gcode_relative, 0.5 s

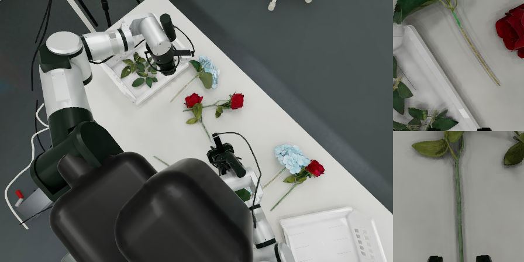R 291 34 80, 21 59 -78, 94 -34 0, 23. L 373 414 196, 8 -6 -99, -56 -83 0, 24. Camera 153 20 1056, 13 13 -98, 72 -69 0

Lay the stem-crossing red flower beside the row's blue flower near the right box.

T1 G91 G1 X5.3 Y14.8 Z-21.1 A0.0 B0.0 C0.0 S23.6
T2 G91 G1 X0.0 Y0.0 Z0.0 A0.0 B0.0 C0.0 S23.8
